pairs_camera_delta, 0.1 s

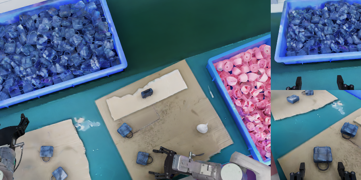R 67 238 1036, -86 -4 51, 20 -94 27, 63. L -377 96 949, -21 -56 80, 96 -26 7, 70. Camera 1098, 0 -27 -96

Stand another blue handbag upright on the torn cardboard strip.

R: position x=-23 y=-6 z=+13 rotation rx=+0.3 ry=-0.3 rz=+0.2 grip=-1 | L: position x=+0 y=+0 z=+0
